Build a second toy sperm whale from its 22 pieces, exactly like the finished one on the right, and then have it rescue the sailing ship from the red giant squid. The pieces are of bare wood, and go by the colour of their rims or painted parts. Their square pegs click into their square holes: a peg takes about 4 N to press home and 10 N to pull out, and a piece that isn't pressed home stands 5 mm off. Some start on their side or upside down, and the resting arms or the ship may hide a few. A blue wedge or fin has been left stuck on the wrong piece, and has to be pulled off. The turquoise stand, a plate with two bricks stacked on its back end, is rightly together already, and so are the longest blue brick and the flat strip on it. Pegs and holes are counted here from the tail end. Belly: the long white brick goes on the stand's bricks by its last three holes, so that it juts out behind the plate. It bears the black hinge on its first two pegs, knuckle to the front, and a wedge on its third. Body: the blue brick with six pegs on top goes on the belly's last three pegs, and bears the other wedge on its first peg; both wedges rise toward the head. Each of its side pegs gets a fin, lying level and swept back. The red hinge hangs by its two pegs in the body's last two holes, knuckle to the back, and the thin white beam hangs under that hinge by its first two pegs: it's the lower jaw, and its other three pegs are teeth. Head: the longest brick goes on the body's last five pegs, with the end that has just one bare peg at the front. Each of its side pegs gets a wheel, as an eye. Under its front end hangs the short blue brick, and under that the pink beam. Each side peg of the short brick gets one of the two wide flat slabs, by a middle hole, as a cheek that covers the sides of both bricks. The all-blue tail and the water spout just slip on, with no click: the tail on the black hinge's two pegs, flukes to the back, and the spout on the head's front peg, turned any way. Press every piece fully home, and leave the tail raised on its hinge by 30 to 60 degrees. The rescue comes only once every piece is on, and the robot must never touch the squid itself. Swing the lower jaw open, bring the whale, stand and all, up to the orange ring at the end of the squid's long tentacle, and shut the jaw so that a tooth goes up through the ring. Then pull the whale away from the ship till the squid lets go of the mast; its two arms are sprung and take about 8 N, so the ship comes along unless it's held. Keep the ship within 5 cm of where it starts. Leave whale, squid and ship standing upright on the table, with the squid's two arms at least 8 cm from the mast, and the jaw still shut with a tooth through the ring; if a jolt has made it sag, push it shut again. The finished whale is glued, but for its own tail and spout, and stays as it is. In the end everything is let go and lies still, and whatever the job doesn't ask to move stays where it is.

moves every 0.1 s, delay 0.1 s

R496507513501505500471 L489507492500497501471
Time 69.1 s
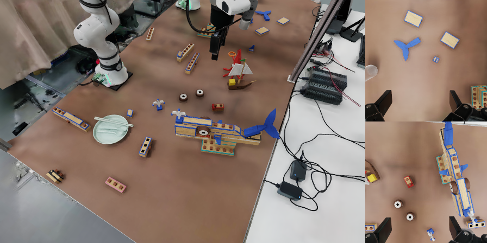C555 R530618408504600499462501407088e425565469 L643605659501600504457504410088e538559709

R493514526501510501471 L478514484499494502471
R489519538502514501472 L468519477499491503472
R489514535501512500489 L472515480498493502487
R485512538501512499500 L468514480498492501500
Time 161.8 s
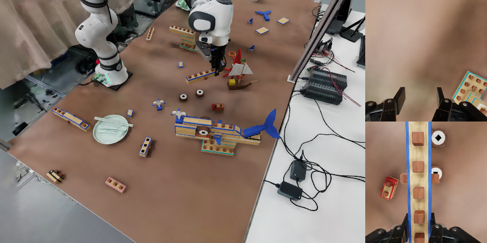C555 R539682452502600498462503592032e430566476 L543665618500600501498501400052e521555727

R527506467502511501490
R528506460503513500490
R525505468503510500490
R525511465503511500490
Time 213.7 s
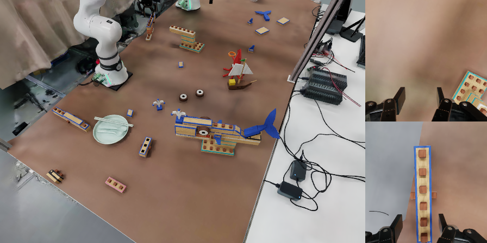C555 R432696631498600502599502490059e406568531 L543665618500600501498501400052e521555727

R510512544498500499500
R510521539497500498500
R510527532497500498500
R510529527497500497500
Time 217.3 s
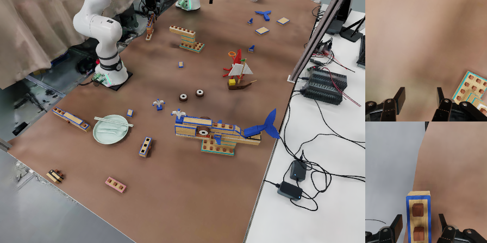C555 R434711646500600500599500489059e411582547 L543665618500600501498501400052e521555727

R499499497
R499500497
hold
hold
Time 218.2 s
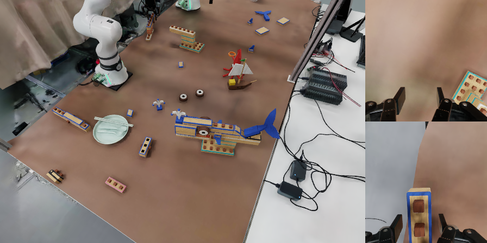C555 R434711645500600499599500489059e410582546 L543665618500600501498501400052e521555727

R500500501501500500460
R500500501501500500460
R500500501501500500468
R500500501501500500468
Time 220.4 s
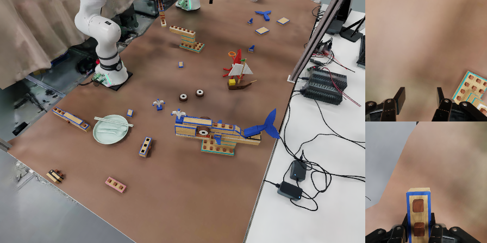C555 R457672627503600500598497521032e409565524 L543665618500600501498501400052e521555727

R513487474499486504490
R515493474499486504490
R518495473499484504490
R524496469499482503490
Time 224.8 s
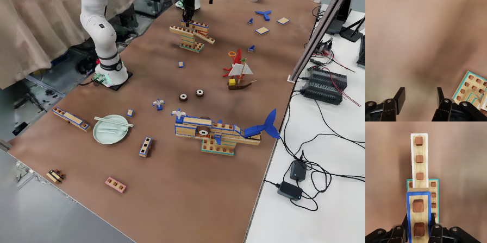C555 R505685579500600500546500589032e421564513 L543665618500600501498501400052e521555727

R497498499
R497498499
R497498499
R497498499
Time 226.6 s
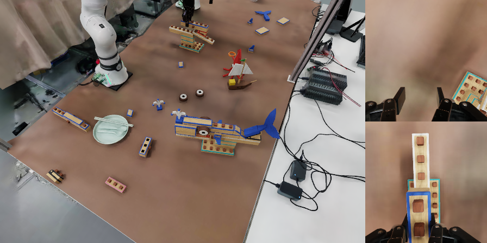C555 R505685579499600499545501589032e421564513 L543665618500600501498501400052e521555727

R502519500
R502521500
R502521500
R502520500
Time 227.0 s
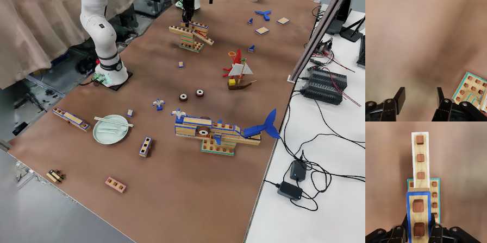C555 R505686579500600500545501589032e421564513 L543665618500600501498501400052e521555727

R502518500
R502516500
R502515500
R502513500
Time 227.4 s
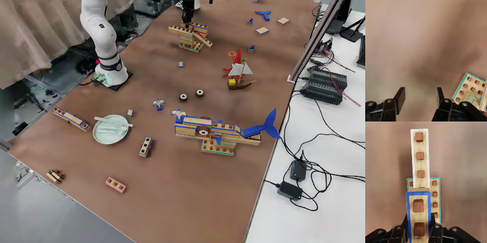C555 R505688579500600500546500589032e422565514 L543665618500600501498501400052e521555727

R502510500
R502504500
R501502500
R501502500
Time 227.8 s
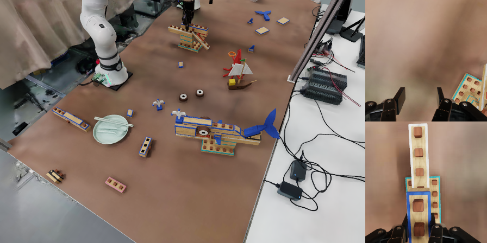C555 R505690579500600500547500588032e422565514 L543665618500600501498501400052e521555727

R501502500
R501502500
R499502501
R497503502501499501490
R497503502
R497503502
R497503502
R497503502
R497503502
R497503502
R497503502
R497503502
R495503503
R492503504
R492503504
R492503504
R493503504
R493503504
R493503504
R493503504
R493503504
R493503504
R491505506
R489506507
R487508508501498502490
R486509509
R487508509
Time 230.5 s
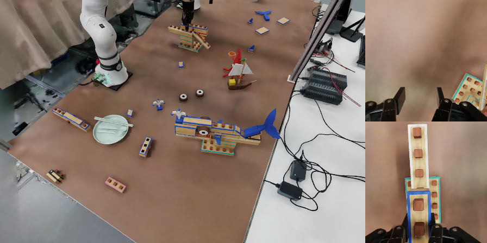C555 R504691580500600500546500589032e422566515 L543665618500600501498501400052e521555727

R488507508
R488506508
R488506508
R488506508
R488506508
R488506508
R488506508
R491507506502499503490
R493508504502498504490
R495508503503498504490
R495508503503498504490
R495508503503498504490
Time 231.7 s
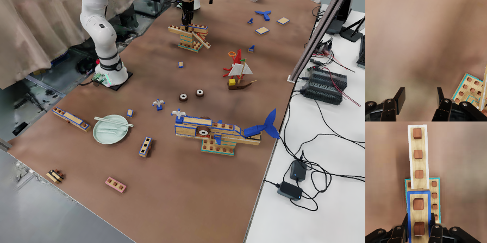C555 R504691580500600501546500589032e422566515 L543665618500600501498501400052e521555727

R495508503502498504490
R495508503502498504490
R495508503502498504490
R495508503502498504490
R495508503502498504490
R495508503502498504490
R496506503502498503490
R496505502501498502490
R495505503501498502490
R494505503501498502490
R494505504501498502490
R493506504501498502490
R493506504501498502490
R493506504501498502490
R493506504501498502490
R493506504501498502490
R493506504501498502490
R493506504501498502490
R493506504501498502490
R493506504501498502490
R494507503501498503490
R495508503502498504490
R495508503502498504490
R495508503502498504490
R495508503502498504490
R495508503502498504490
R495508503502498503490
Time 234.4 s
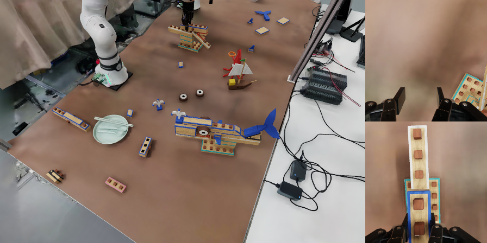C555 R504691580500600501546499589032e423566515 L543665618500600501498501400052e521555727

R495508503502498503490
R495508503502498503490
R495508503502498503490
R496506502501498503490
R496505502501498502490
R495505503501498502490
R494505503501498502490
R494505504501498502490
R493506504501498502490
R493506504501498502490
R493506504501498502490
R493506504501498502490
R493506504501498502490
R493506504501498502490
R493506504501498502490
R493506504501498502490
R493506504501498502490
R494507503501498503490
R495508502501498503490
R495508503501498503490
R495508503501498503490
R495508503501498503490
R495508503501498503490
R495508502501498503490
R495508503501498503490
R495508503501498503490
R495508503501498503490
R496498502501498503490
R496487502501498502490
R496487502501498502490
R496487502501498502490
R496489502501498502490
R496490502501498502490
R497493502
R497495501
R497496501
R497498501
R497498501
R497498501
R497498501
R497498501
R497498501
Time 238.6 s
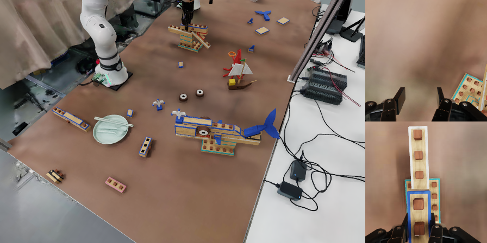C555 R504691580499600501546500589032e423566515 L543665618500600501498501400052e521555727

R497498501
R497498502
R497498502
R497498502
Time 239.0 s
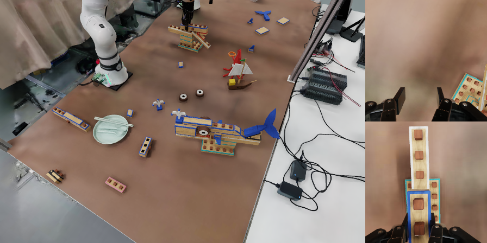C555 R504691580499600501545499589032e423566514 L543665618500600501498501400052e521555727

R497499502
R497499502
R497499502
R497499502
R497499502
R497499502
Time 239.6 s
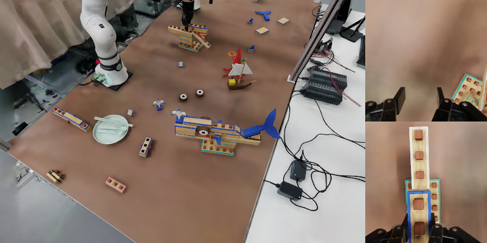C555 R504691580499600502545499589032e423566514 L543665618500600501498501400052e521555727

R497499502
R498499501
hold
hold
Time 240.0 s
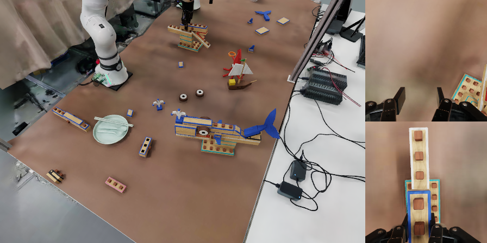C555 R503691581498600502545499590032e423566514 L543665618500600501498501400052e521555727

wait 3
R498500501502500504490
R495500503505499509490
R496501503505499508490
R500502502503500505490
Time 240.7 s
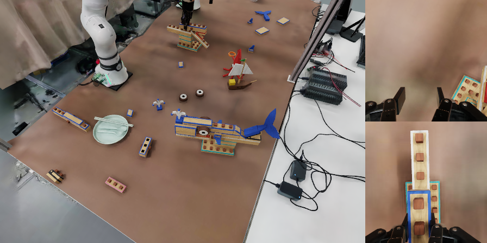C555 R501690581491599506544499590032e423566514 L543665618500600501498501400052e521555727

R504504501
R504504501
R504504501
R504504501
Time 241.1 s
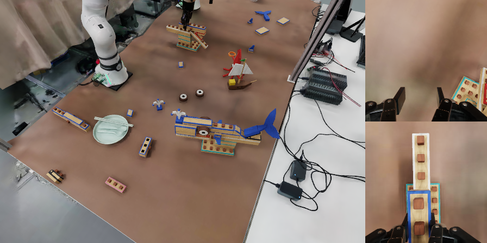C555 R501690581490599507544498590032e423566513 L543665618500600501498501400052e521555727

R504504501
R504504501
R504504501
R504504501
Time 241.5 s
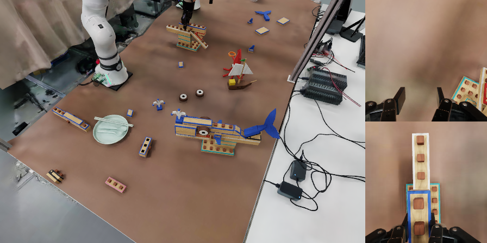C555 R501690581489599507544499590032e424566514 L543665618500600501498501400052e521555727

R503503501
R502503500
R502502500
R501502500
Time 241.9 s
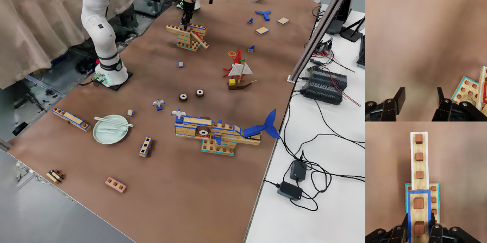C555 R501691582489599507545499590032e425567514 L543665618500600501498501400052e521555727

hold
R503503499
R506504498
R508505497501500500490
R510506496
R511506495501500501490
R509505495
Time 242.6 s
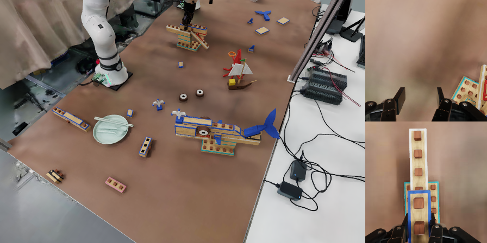C555 R503692581488599507545499589032e426567514 L543665618500600501498501400052e521555727

R507502496
R507502496
R507502496
R507502496
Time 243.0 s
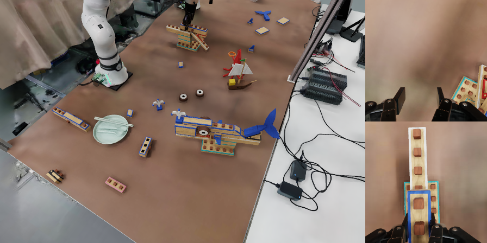C555 R503692581487599508545499589032e427568515 L543665618500600501498501400052e521555727

R507502496
R507502496
R507502496
R506502496
R503504498
R500506500500499498490
R499509499
R497513498
R496516497499499499490
R495519496
R493522495
R492526494498499500490
R491528493
R490531492
R489532491498499501490
R488535491497499501490
R487537490497499502490
R487538489497499502490
R487538489497499502490
R487538489497499502490
R487538489497499502490
R487538489497499502490
R487538489497499502490
R487538489497499502490
R487538489497499502490
R487538489497499502490
R489527491498499501490
R491515493
R494504495499499500490
R496493497
R498483498500499499490
R500474500500499498490
R503472497
R505471494
R504474492
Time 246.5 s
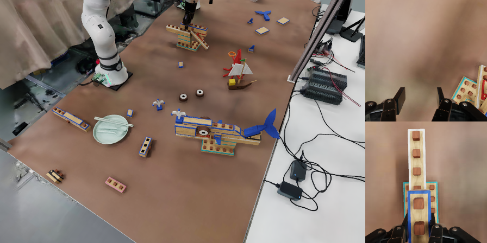C555 R503690583487599508545499590032e427568515 L543665618500600501498501400052e521555727

R503478491
R502480490
R501481491
R500482491
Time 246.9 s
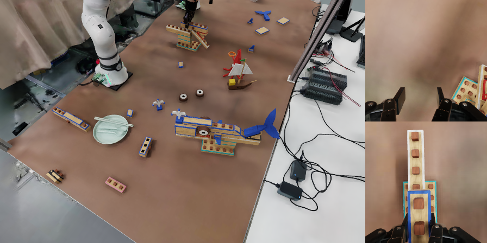C555 R504689582487599508545499589032e426567514 L543665618500600501498501400052e521555727

R500482491
R500483491
R499488492
R499495493
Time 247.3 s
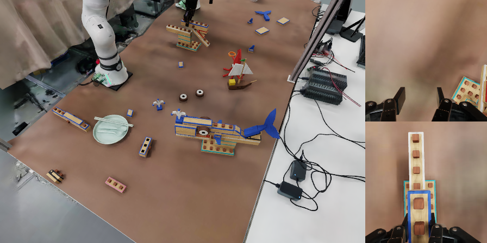C555 R504684582488599509545497589032e425566513 L543665618500600501498501400052e521555727

R498501494
R499505495
R500505498
R502503500
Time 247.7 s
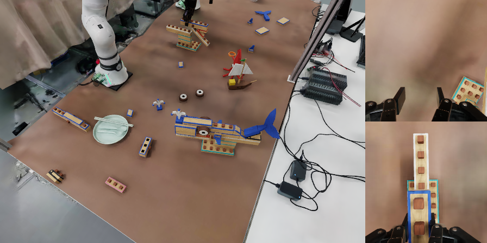C555 R503684580488599507544499590032e423565512 L543665618500600501498501400052e521555727

R503501502
R504500503
R503501503
R502501502
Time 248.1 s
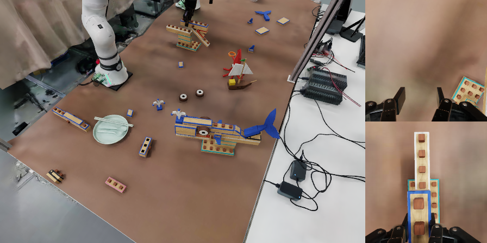C555 R504684580489599508544498590032e423565512 L543665618500600501498501400052e521555727

R501501502
R501501502
R501501502
R501501502
R501501502
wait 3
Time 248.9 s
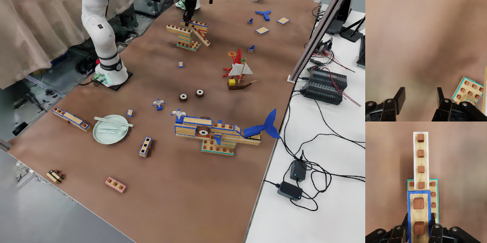C555 R504685580489599508544498590032e424565512 L543665618500600501498501400052e521555727

hold
R501506501
R502510501
R501512501
R501513500
R500512500
R500508500
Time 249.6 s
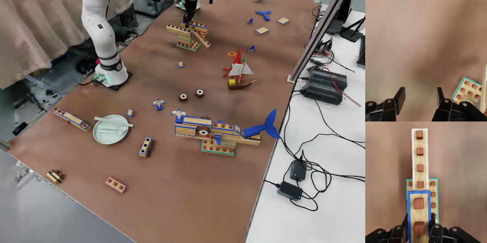C555 R504688580489599507544498590032e425566513 L543665618500600501498501400052e521555727

R499508500
R499508500
R499507500
R499505499
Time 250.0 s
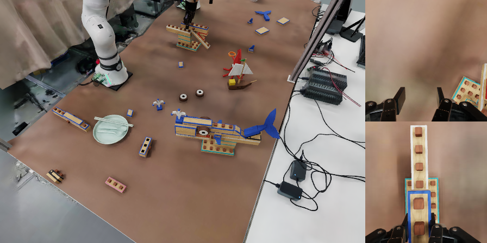C555 R505690580489599507544498590032e426567514 L543665618500600501498501400052e521555727

R498503499
R498502499
R498501499
R498501499
R498501499
R498501499
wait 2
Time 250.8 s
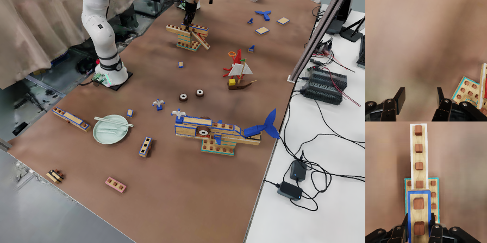C555 R504691580489599507544498590032e426567514 L543665618500600501498501400052e521555727

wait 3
R499501501
R498504501
R498507502
R498506502
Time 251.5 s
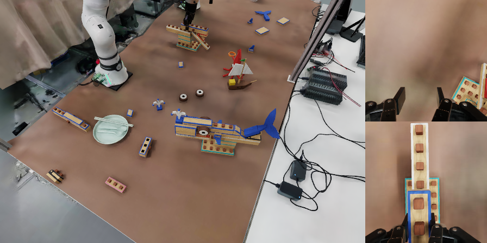C555 R504692580489599507544498590032e426567514 L543665618500600501498501400052e521555727

R499505502
R499503502
R500502503
R500502503
R500502502
R500502502
R500502502
R500502502
R500502502
R500502502
R500502502
R500502502
R501501501
R502501502
R502502502
R502502502
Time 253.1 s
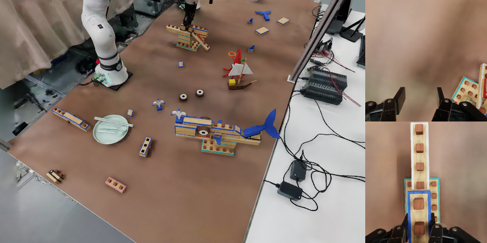C555 R504692580490599507544498590032e426567514 L543665618500600501498501400052e521555727

R502502502
R502502501
R502502501
R502502501
R502502501
R502502501
R502502501
R502502501
R502502501
R501502499500501499490
R500501498
R500501497
R500502497
R500502496
R500502495
R500502495
R500502495
R500502495
R500502495
R500502495
R500502495
R500502495
R500502495
R500493497
R500484498
R500484498
R500484498
R500485498
R500487498
R500490498
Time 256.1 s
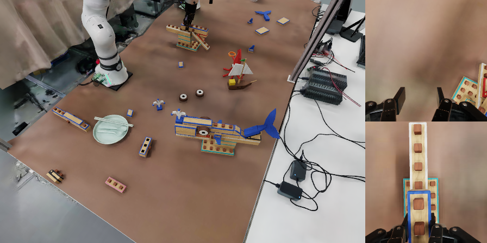C555 R505691581490599508544497590032e426567514 L543665618500600501498501400052e521555727

R498494497
R498498496
R497500496
R497500496
R497500496
R497500496
R497500496
R498500496
R498499497
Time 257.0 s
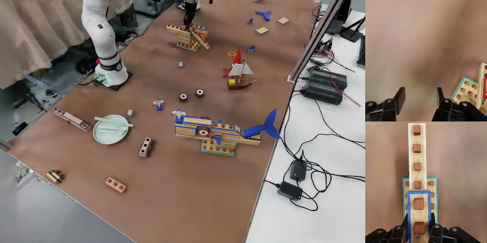C555 R504691581490599508544497590032e426567514 L543665618500600501498501400052e521555727

R499499497
R499498498
R500498498
R500498498
R500498498
R500498498
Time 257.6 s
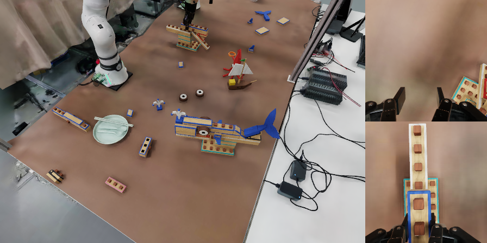C555 R504691581490599508545497589032e425567514 L543665618500600501498501400052e521555727

hold
hold
hold
hold
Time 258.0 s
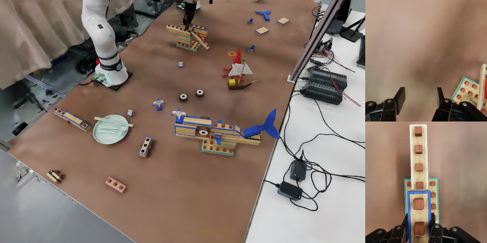C555 R504691580490599508545497589032e425566513 L543665618500600501498501400052e521555727

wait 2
R502504500
R503507499
R503509499
R504509500
R504507501
R504506502
R504506502
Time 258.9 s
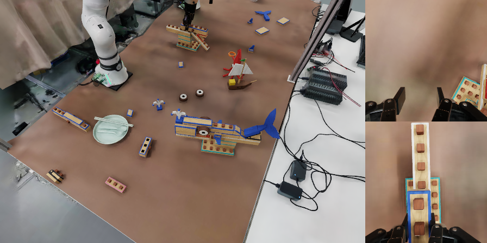C555 R504691579490599508545498589032e425566513 L543665618500600501498501400052e521555727

R504506502
R504506502
R504506502
R504505502
R503504502
R503502502
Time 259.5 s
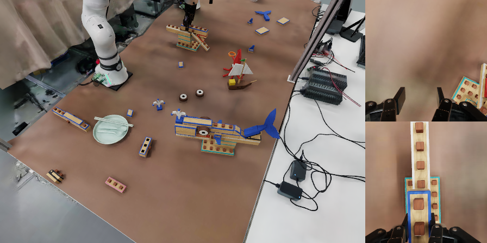C555 R504692579491599508545497589032e426567514 L543665618500600501498501400052e521555727

R503502502
R503502502
R502502502
R502502501
R500502500
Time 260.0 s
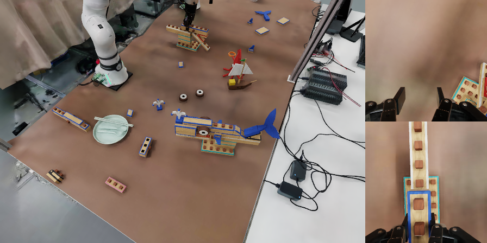C555 R505692580491599508545497589032e426567514 L543665618500600501498501400052e521555727

R499502500
R499502499
R499502499
R498502500499499500490
R496501500
R495502500
R494502500
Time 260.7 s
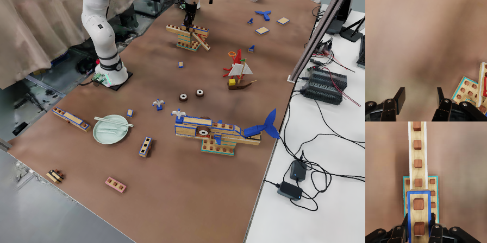C555 R505692580491599508544497590032e426567514 L543665618500600501498501400052e521555727

R494502500
R493502499
R493502499
R493502500
R493502499
R493502500
R493502500
R493502499
R493502500
R493502500
R495502500
R496501500499501500490
R496502500
R495502500
R494502500
R493502499
R493502499
R493502500
R493502500
R493502500
R493502499
R493502499
R493502500
R493502500
R495493500
R496484500
R496484500
R496484500
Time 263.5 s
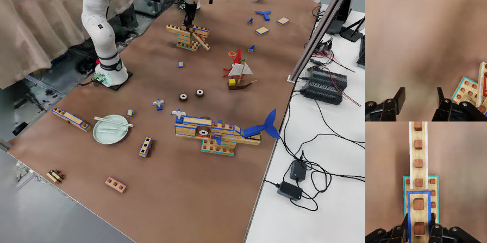C555 R505692580491599507544498590032e426567514 L543665618500600501498501400052e521555727

R497485500
R497487501
R497489501
R498493500
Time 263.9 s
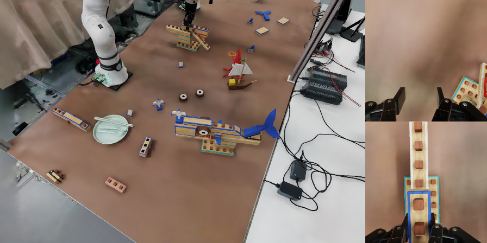C555 R505691580491599506544498590032e426567514 L543665618500600501498501400052e521555727

R498497499
R498499499
R498499499
R498499499
R498499499
R498499499
R498499498
R499499498
R499499498
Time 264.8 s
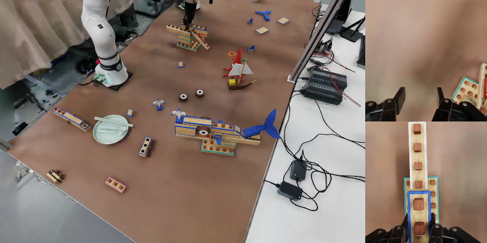C555 R504691580491599506545498589032e425567514 L543665618500600501498501400052e521555727

R499498498
R500498499
R500498499
R500498499
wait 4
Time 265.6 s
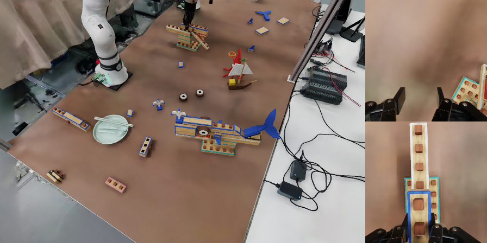C555 R504691580491599506545498589032e425566514 L543665618500600501498501400052e521555727

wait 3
R501503501
R501506501
R501509501
R501508501
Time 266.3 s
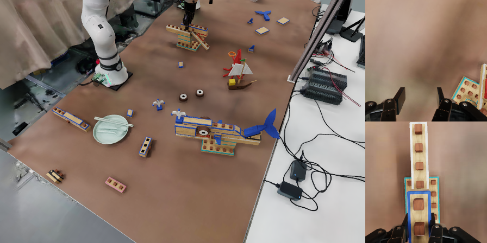C555 R504691580492599507545498589032e425566514 L543665618500600501498501400052e521555727

R501507501
R502505502
R503505502
R503504502
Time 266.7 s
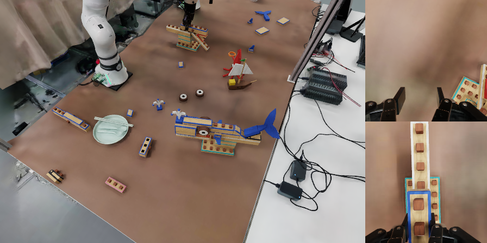C555 R504692580492599507545498589032e425566514 L543665618500600501498501400052e521555727

R503504502
R503504502
R503504502
R503504502
R503503502
R503502502
R503502502
R502502502
